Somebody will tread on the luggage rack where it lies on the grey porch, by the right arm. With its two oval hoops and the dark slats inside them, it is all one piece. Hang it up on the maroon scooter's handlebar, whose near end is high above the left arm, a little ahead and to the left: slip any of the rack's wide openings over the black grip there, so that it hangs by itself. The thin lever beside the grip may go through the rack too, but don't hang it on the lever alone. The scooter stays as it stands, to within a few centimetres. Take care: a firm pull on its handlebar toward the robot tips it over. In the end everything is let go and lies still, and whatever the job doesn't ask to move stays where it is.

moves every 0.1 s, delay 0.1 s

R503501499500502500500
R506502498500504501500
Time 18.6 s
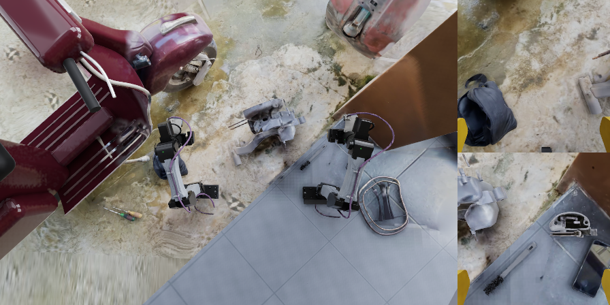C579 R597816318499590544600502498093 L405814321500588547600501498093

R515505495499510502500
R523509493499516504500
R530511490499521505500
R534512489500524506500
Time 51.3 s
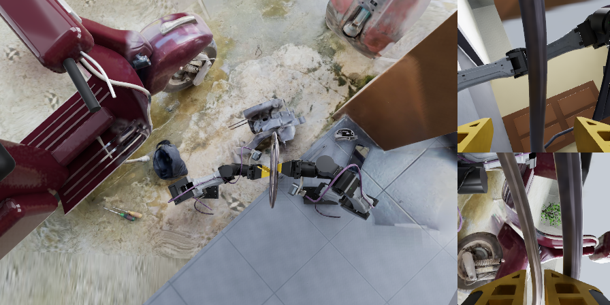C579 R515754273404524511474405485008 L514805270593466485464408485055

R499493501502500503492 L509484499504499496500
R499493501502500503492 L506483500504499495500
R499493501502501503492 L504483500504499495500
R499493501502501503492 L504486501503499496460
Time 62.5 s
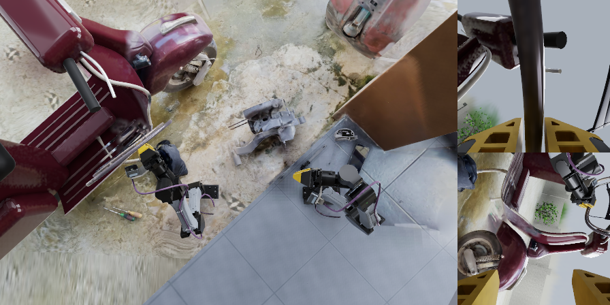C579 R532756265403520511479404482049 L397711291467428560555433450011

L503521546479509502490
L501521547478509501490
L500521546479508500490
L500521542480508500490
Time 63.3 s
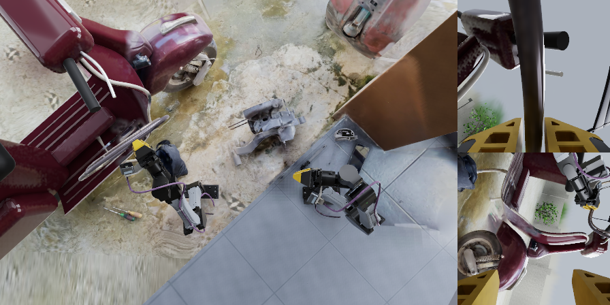C579 R532756265403520511479404482049 L395707294467431565555430454011

L502518530485507501490
L502520530485507500490
L503520531485508500490
L503521531486508500490
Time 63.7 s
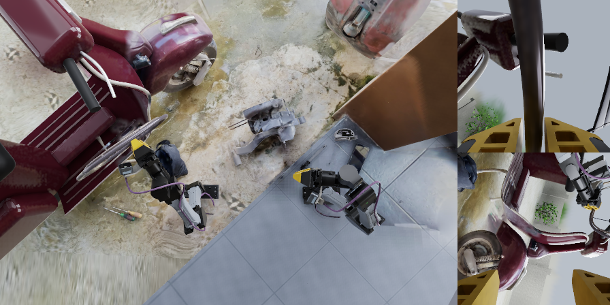C579 R532756265403520511479404482049 L395706293467432565555430455011

L503522532486507500490
L502522532486507500490
L502522530486506500490
L501519526488505500490
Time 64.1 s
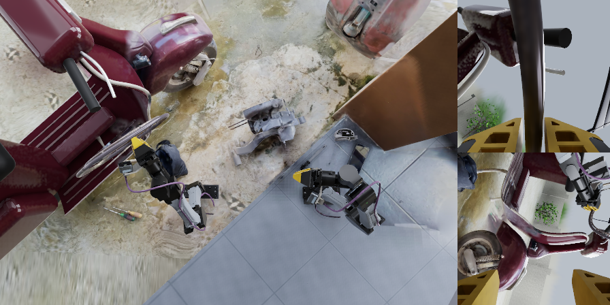C579 R532756265403520511479404482049 L395707296469434568554429456011

L502515518491504500490
L502507506496502500490
L501501500
L503492488505499501490
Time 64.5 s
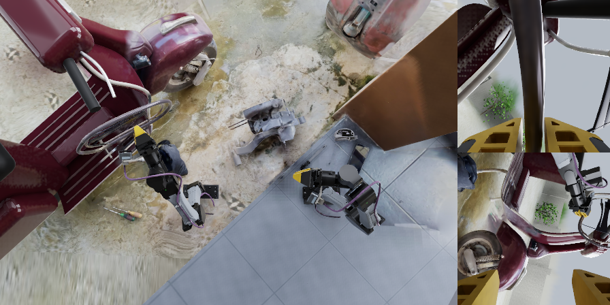C579 R532756265403520511479404482049 L394715307471446579550421465011

L504486483508499502490
L504485483508499502490
L504486484508499502490
L502487487507499502490
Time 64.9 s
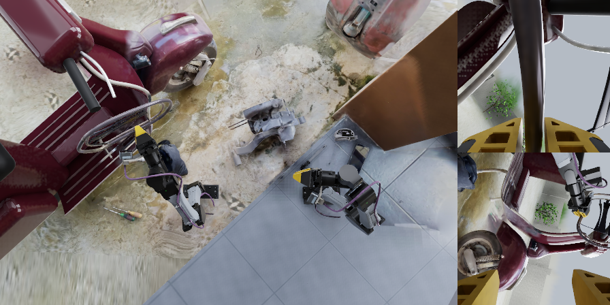C579 R532756265403520511479404482049 L394715306471447579550421465011

L501490491506499502490
L499495497503499501490
L498501503
L496507509497500498490
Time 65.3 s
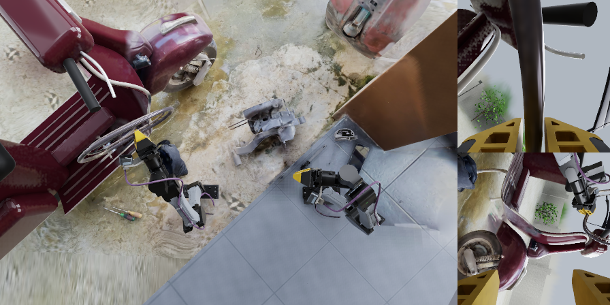C579 R532756265403520511479404482049 L396710301473438574553427458011

L495510512495500498490
L494511513494499497490
L495511512495500498490
L494510512495499498490
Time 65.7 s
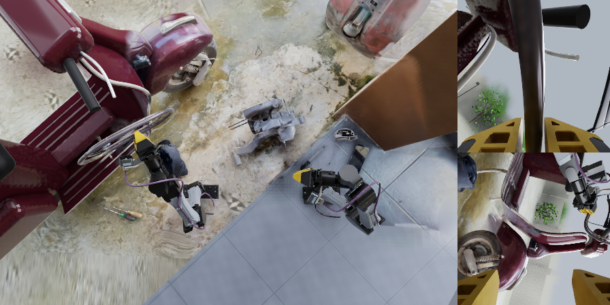C579 R532756265403520511479404482049 L396709300474437573554427457011

L495510511495499498490
L496508508496500498490
L497505504497499499490
hold
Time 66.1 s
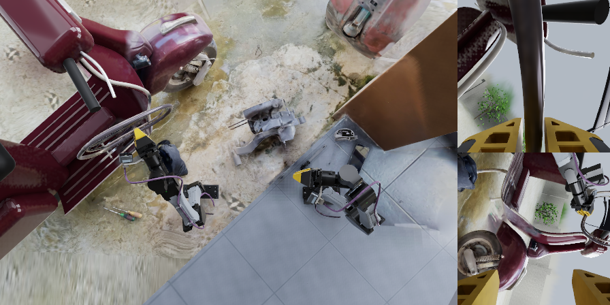C579 R532756265403520511479404482049 L395712304472443577552423462011

L501497496
L502494494503500501490
L502493493504500501490
L503493493504500501490
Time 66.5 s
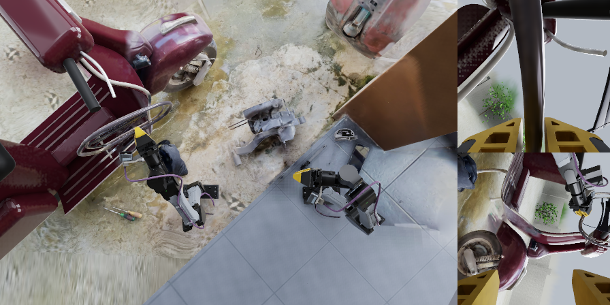C579 R532756265403520511479404482049 L394714305471444578551422463011

L503493493504500501490
L502493493504500501490
L502493493503500501490
L503494494503500502490
L503495495
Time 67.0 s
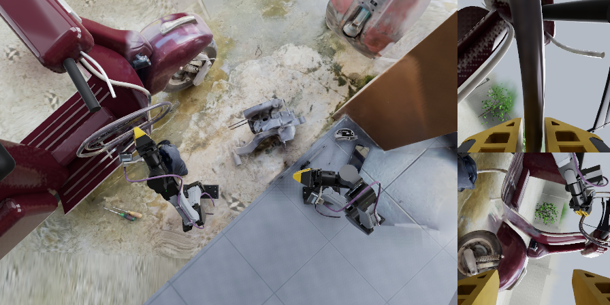C579 R532756265403520511479404482049 L394713304471443577551423463011

L503496496
L502498497
L502500499
hold
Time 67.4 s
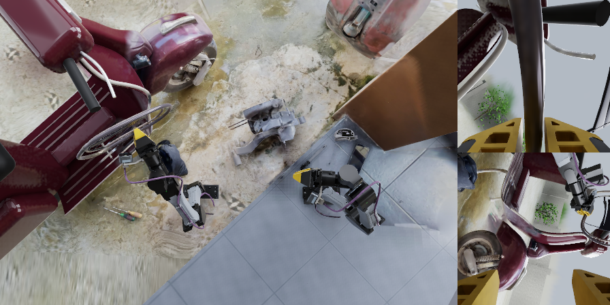C579 R532756265403520511479404482049 L395711303472441575552424460011

L500502502
L499502502
L499502503
L499503504498501499490
L498503504
L495504506496500497490
L493505508494499496490
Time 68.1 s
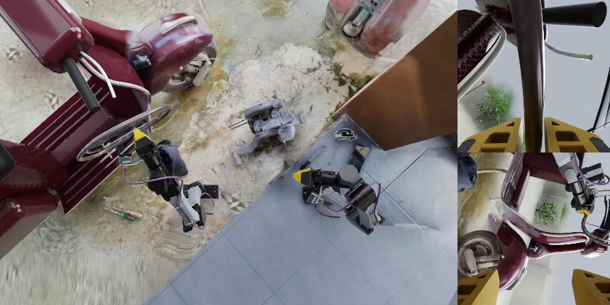C579 R532756265403520511479404482049 L395711302471440575553425460011

L490507511492499494490
L488509514490499493490
L485511517490499492490
L485512520490499492490
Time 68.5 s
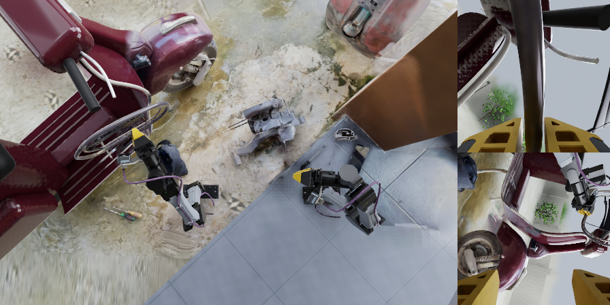C579 R532756265403520511479404482049 L393711303469444576552422464011

L485511523492500493490
L485509524493500495490
L485505523496500496490
L487501521498500497490
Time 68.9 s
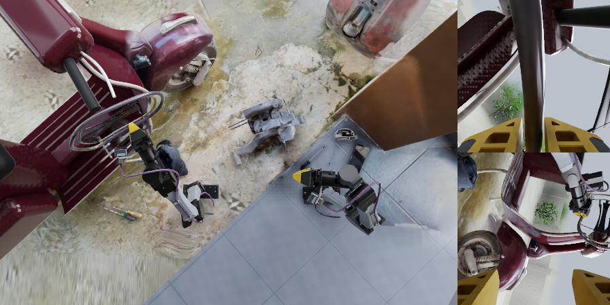C579 R532756265403520511479404482049 L388714310464451580549417471011

L490496518
L491491515
L492487513504500499490
L493483511506501500490
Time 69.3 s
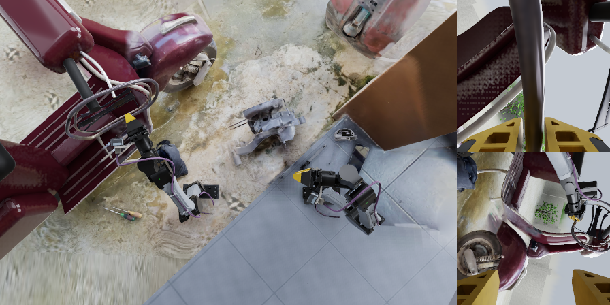C579 R532756265403520511479404482049 L383718319463457582546415476011

L492483515506501499490
L491483517507501499490
L493484512507501499490
L494486509507501499490
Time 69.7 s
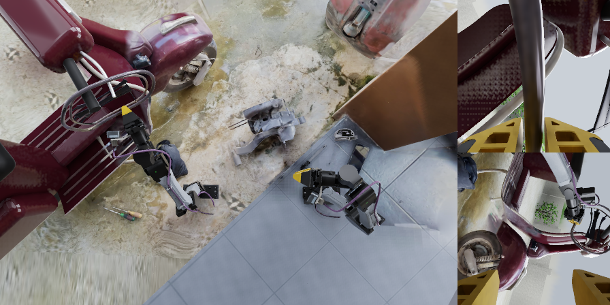C579 R532756265403520511479404482049 L380717326463457582546414476011

L495487506506501498490
L494487506506501498490
L496488503506501498490
L497491501506500498490
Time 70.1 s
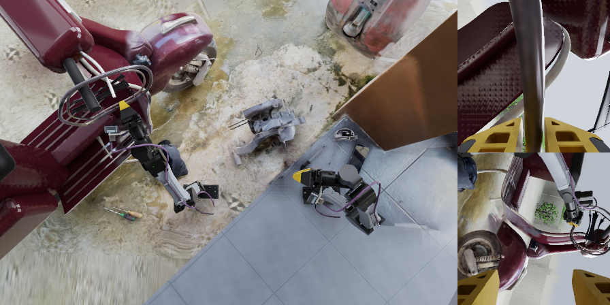C579 R532756265403520511479404482049 L378716330464456582545414474011

L497493500506500498490
L496495501506500498490
L495498501506500498490
L495500501505500497490
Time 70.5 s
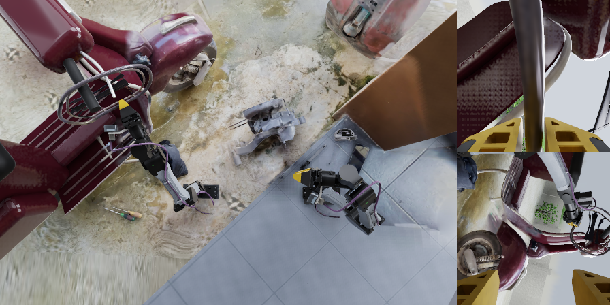C579 R532756265403520511479404482049 L378716331464455582545415473011

L496501500504500497490
L496502499503500497490
L496503498503500496490
L497502497502500496490
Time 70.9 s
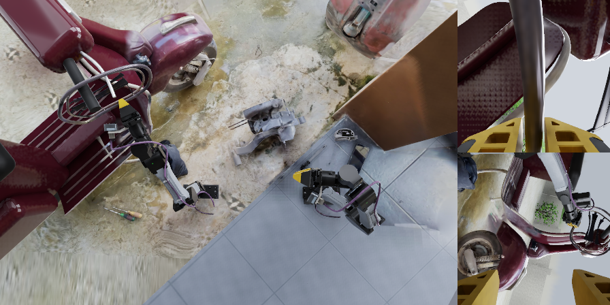C579 R532756265403520511479404482049 L377716332465452581546416470011

L497503497501500496490
L497503497501500495490
L497503496501500495490
L497503496501500496490
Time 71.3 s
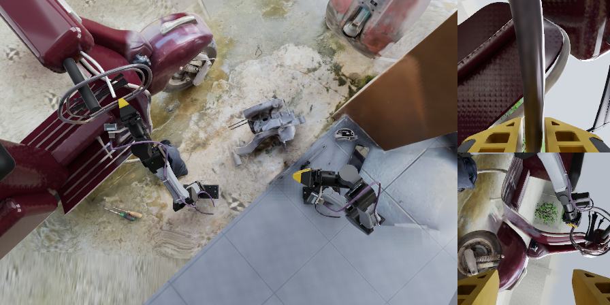C579 R532756265403520511479404482049 L377716332465451580545417469011

L497503496500500496490
L496503496500499496490
L495502497500499496490
L495502497500498497490
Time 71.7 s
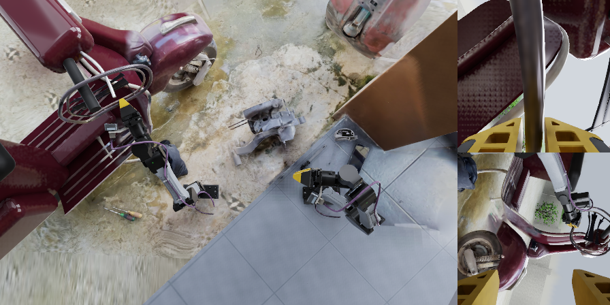C579 R532756265403520511479404482049 L378716332466451580545416468011

L495502497500498497490
L495502497500498497490
L494502498500498497490
L494502499500498497490
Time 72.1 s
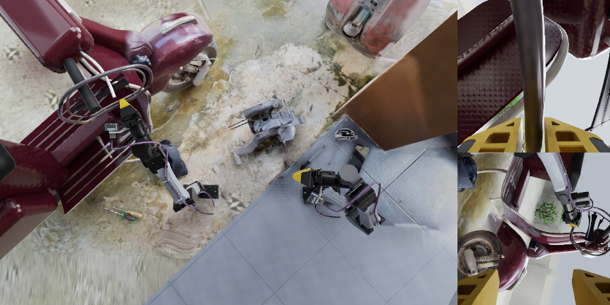C579 R532756265403520511479404482049 L378716331466451581544416468011

L494502499500498497490
L494502499500498497490
L494502499500498497540
L494502499500498497540
L497504503498499500540
L502516522491502502540
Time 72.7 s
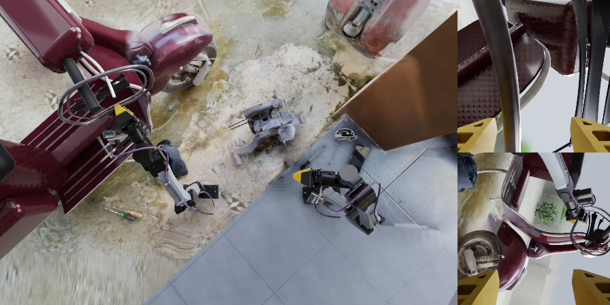C579 R532756265403520511479404482049 L377710322460444572542419460056

L499523534487504502536
L498525534487503502517
L499523529488503502500
L502517519490503502500
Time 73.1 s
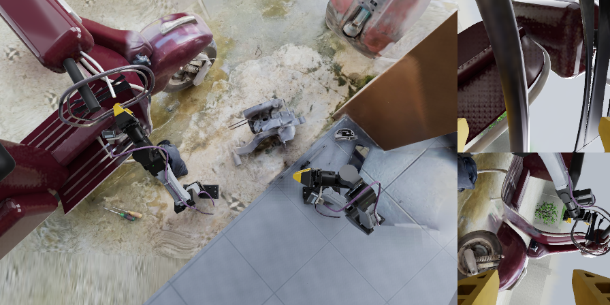C579 R532756265403520511479404482049 L375713327460447575542417463092

L504510510494502502500
L503506505496502501500
L503504500
L502504496
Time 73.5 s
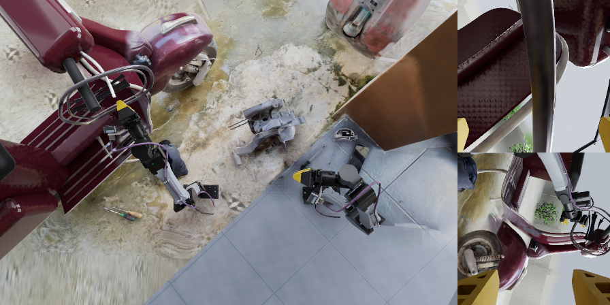C579 R532756265403520511479404482049 L376716330463452579543415468092

L504507487
L507510479
L511508467
L514501459505499501500
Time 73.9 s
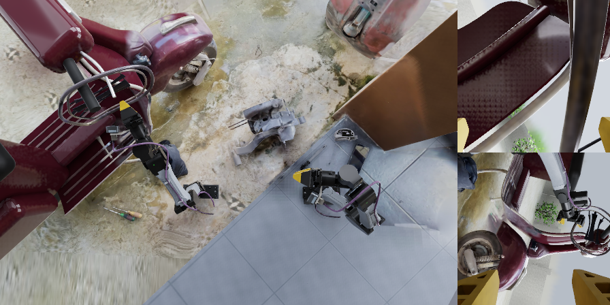C579 R532756265403520511479404482049 L377721330463456582541413472092

L512497462506499501500
L510496468505499501500
L506498476504499500500
L503501481503498499500
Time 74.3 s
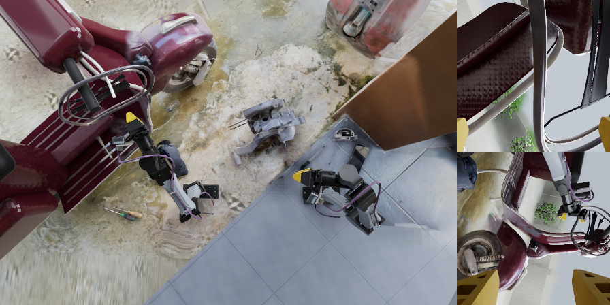C579 R532756265403520511479404482049 L382722320464453581542415470092

L502502483503498499500
L501501484503498499500
L500500485503498499500
L500499485503498499500
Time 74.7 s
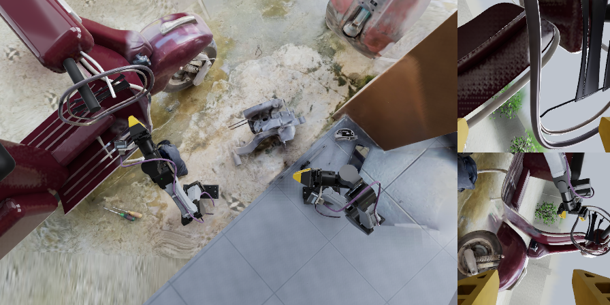C579 R532756265403520511479404482049 L384723317465453581543415469092

L500499485502498499500
L501500485
L500500487
L499501490
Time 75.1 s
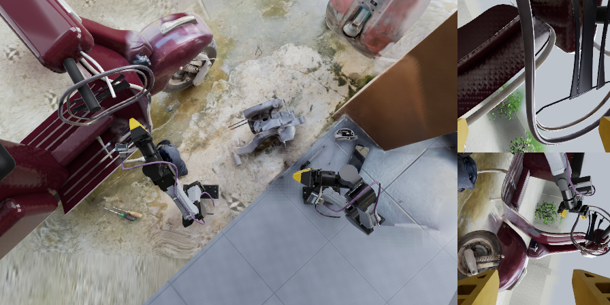C579 R532756265403520511479404482049 L385723314464452580543415469092

L498501493
L497502495
L497501495
L497501495
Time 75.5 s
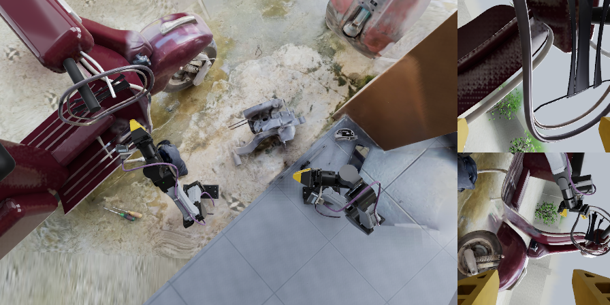C579 R532756265403520511479404482049 L385723314464452580543415469092

L498500494
L499499495
L499498496
L499498498
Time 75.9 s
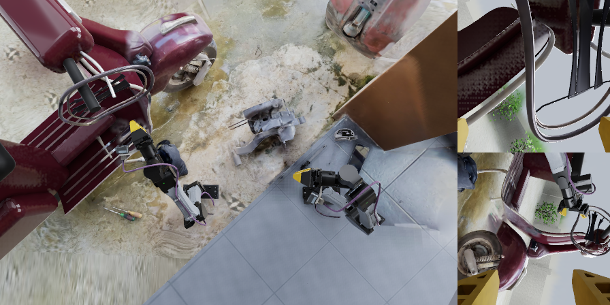C579 R532756265403520511479404482049 L385723313463452580543415469092

L499499499
L499499500
hold
hold
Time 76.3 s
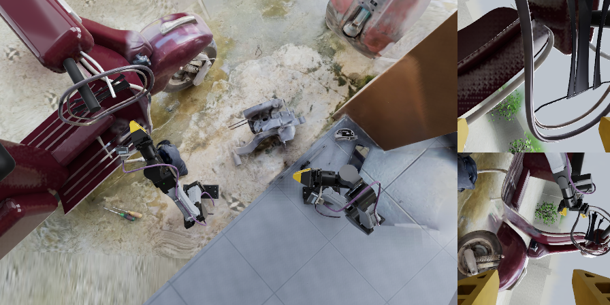C579 R532756265403520511479404482049 L385723312463452580542415469092

hold
hold
hold
hold
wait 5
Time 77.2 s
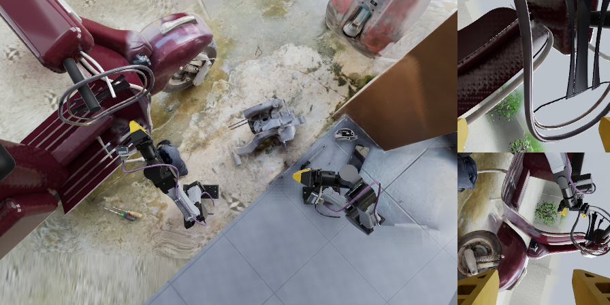C579 R532756265403520511479404482049 L385723312463452580543415468092

done
